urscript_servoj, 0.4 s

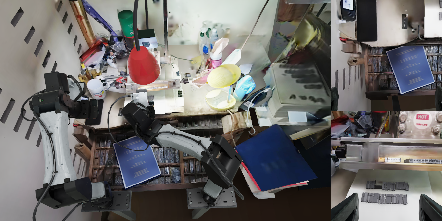R joints 54 92 67 -3 45 20, 359 62 143, 94 9 -32, 10 -100 -1, 60. L joints 13 78 98 -84 5 12, 278 277 198, 46 2 -89, 0 -100 -2, 98. Camera -152 -46 850, 54 1 -84, -2 -100 -2
servoj([0.9423, 1.5972, 1.1758, -0.0532, 0.7847, 0.3565]) # right
rq_move(99) # right
servoj([0.2262, 1.3575, 1.7135, -1.4583, 0.0843, 0.2026]) # left
rq_move(0) # left

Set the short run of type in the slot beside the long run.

servoj([0.9513, 1.5644, 1.1568, -0.0377, 0.8162, 0.3588]) # right
rq_move(100) # right
